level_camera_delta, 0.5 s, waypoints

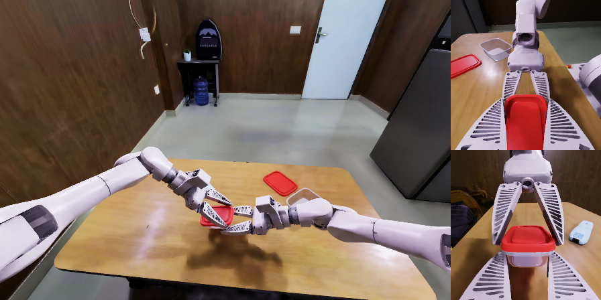R -1 635 412, -91 38 17, 19 0 98, 78. L 0 590 412, 74 65 -14, -19 0 -98, 85. Base. Camera 680, 0 58 81, 100 1 0

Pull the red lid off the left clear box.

R500501499500500500460 L492479500498501492460 B500500500
